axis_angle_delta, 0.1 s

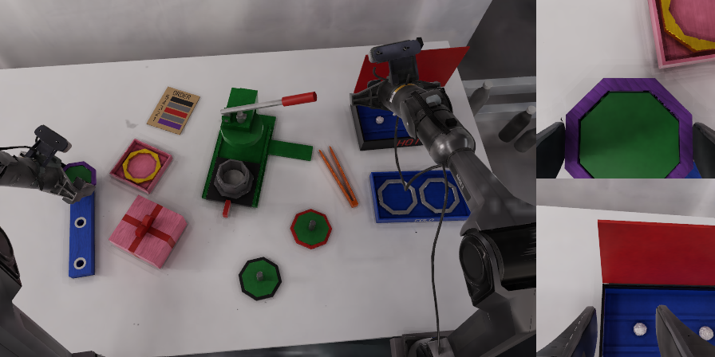R 497 -264 180, 74 -3 -68, 4 -99 9, 37. L 404 383 55, 32 -27 -91, -63 -78 1, 81. Camera -3 0 860, 42 -3 -91, -7 -100 0

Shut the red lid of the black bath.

right position: 1.9 -2.9 2.5; rotation: 0.41 0.34 -0.85 2.7; gripper: 3.6
left position: 0.0 0.0 0.0; rotation: -0.50 0.75 -0.42 0.1; gripper: 7.0
